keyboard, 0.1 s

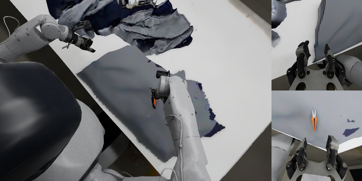R 137 756 118, -1 100 0, 99 1 -15, 69. L -272 772 432, 55 83 3, 49 -30 -82, 49. Camera 952, 0 98 21, 100 0 0

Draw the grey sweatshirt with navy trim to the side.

esc
